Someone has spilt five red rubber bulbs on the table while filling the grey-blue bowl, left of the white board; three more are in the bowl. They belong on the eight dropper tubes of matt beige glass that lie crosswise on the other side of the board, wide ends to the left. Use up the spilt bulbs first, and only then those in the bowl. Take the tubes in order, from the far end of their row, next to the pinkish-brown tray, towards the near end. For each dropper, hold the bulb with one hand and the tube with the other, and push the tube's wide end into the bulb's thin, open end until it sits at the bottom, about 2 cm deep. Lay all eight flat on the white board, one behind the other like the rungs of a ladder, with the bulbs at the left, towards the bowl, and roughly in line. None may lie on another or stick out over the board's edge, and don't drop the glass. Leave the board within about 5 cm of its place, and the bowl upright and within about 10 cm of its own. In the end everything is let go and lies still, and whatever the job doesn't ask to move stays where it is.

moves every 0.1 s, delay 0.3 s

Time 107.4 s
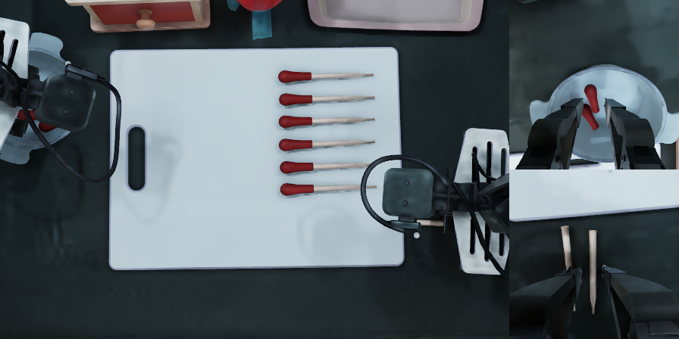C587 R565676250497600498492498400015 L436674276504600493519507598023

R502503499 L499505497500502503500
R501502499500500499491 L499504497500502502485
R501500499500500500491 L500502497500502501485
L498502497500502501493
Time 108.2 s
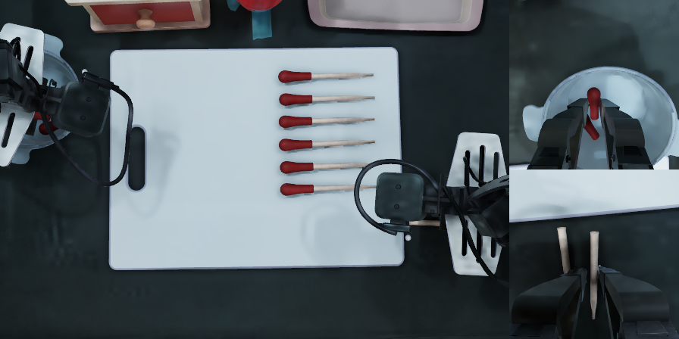C587 R565679250500600500492500400006 L436677276498600492520508598011

L499501498
L499500498
L499500498
L499500498
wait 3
R499486499497502506490 L501486501500499492489
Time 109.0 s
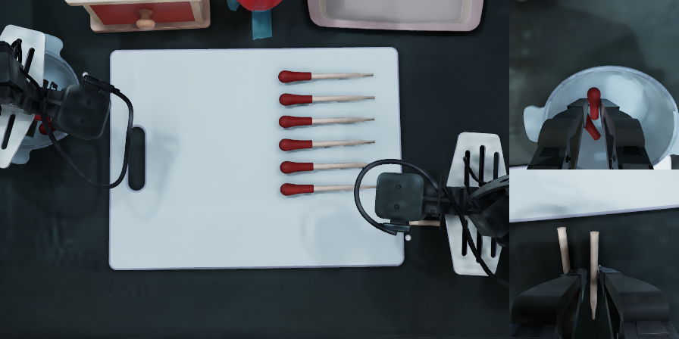C587 R565679250500600500492500400006 L437677276498600493521508597011

R497472499493504512494 L501472502500498485489
R480458499489514519495 L508453504502504472491
R464452500486525524495 L514441506505511463491
R447453503483535523495 L535444505512524465491
R438457504481539521495 L552453503518534470491
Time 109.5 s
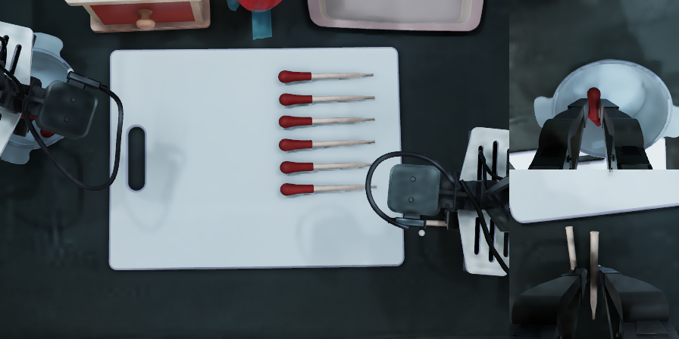C587 R564672249490599494488493401005 L438671275511599493523505597010

R429460505480540518495 L566462500525539476491
R425462505479540517495 L575466499528540478491
R423467508478537515495 L578473497530538481491
R422470510478535513495 L579476498530536482491
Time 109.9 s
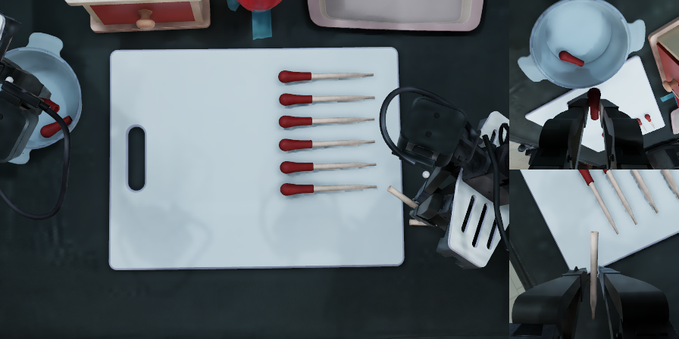C587 R547656248460590484452464420005 L451653276546589497551476583009

R424475517480531512495 L578479498528531484491
R428480522483528510495 L576482500524525486491
R444488526490519507495 L562488500515515490491
R458494527497511504495 L549491502508507493491
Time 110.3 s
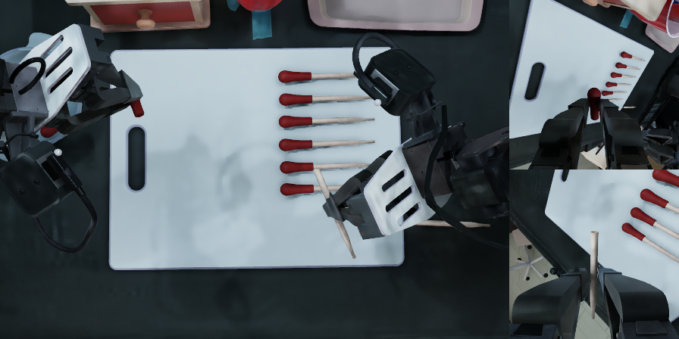C587 R521645249439577484430437465005 L477645275563578500573441534009

R476497519500505502495 L528492504503501496491
R487497510 L514493506501499497491
R493497504 L507492507500498497491
R494498503 L504493506
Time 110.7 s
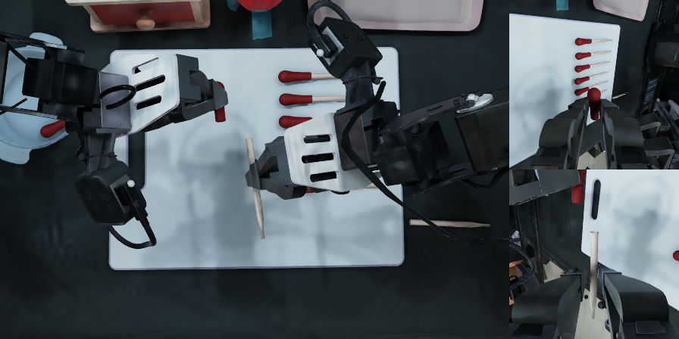C587 R504642256431571489429430490005 L496643274569572500572431507009

R495499502 L504492506
R495498502 L503493506
R496498502 L503494506
R497499502 L502495505
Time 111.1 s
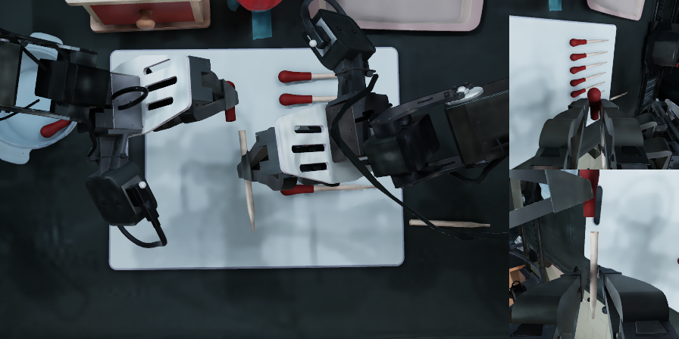C587 R502642257431571490429430491005 L498643274570571501571430506009

R498499502 L501496504
L500497502
L500498501
L500498501
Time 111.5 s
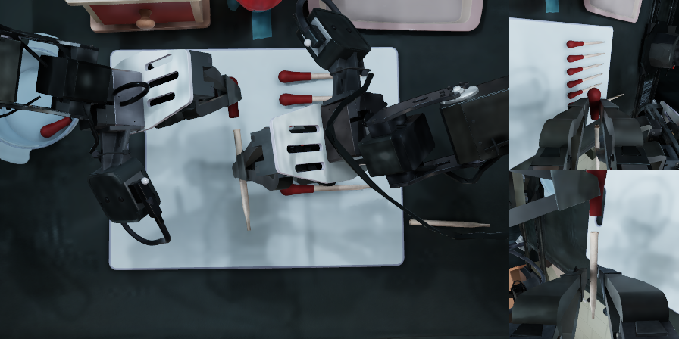C587 R501641258430571490430429490005 L499642275571571501570429507009

hold
hold
hold
hold
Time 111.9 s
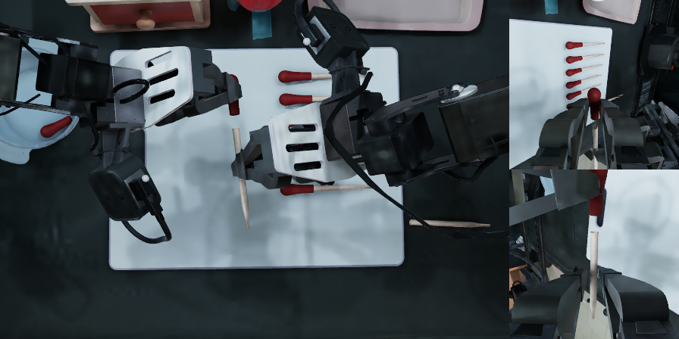C587 R501641258430571490430429490005 L499641276571570502570429507009

hold
R500500501
R501501503500501499495
R500501508500502499495
R499501510500503500495
R499500513500504500495
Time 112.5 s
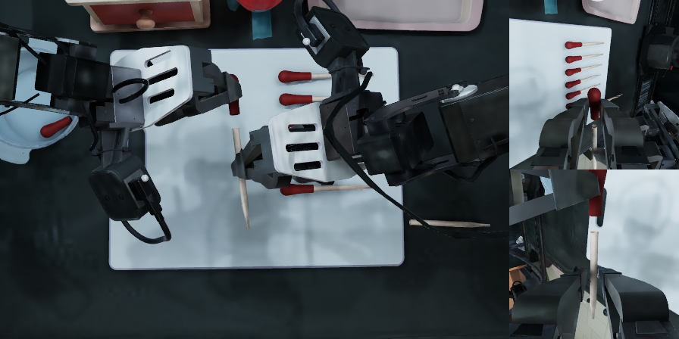C587 R501641258430571490430429490005 L499641276571570501570429508009

R499501513500504500495
R500502516500504499495 L500500497500501500492
R500502519500505499495 L500499492500502500492
R501503521500505498495 L500499486500504500492
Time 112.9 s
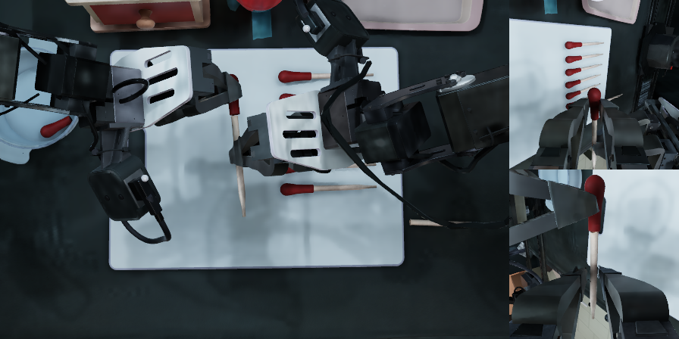C587 R500641261430571493430429492005 L499641276571570502570429508009

R501503524501506498495 L500498480500505499492
R500503527500507498495 L500497475499506499492
R500503523500506499495 L500498473499506499492
R501503523500506499495 L500498474499505499492
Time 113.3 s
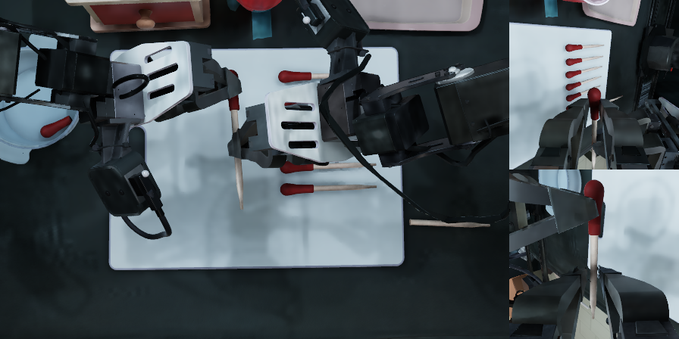C587 R500641264430571494429430493005 L499641276571570502570429507009

R501503523501506498495 L500498476499505499492
R502504518500505498495 L500498480499504499492
R502503511500503499495 L500498485499503499492
R501501504500501500495 L499500491499502500492
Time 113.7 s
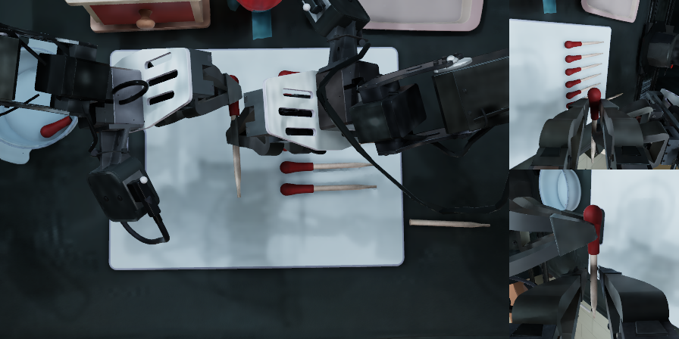C587 R500641266430571495429430495005 L499641275571570501570429506009

R500500498500500500495 L499501498500500501492
L499501498
L499501497
L499500497
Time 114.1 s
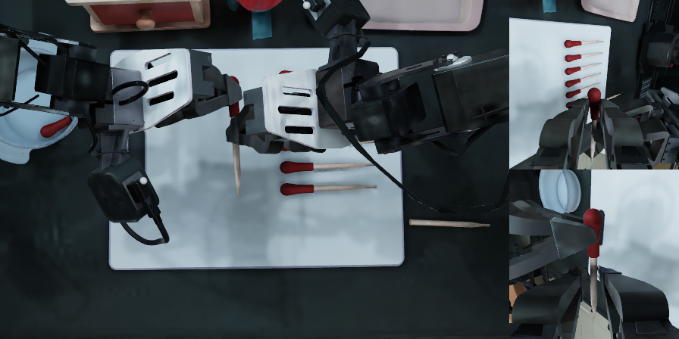C587 R499641266430571495429430495005 L499641275571570501570429506009

L499501496
L499501496
L499500496
L499501497
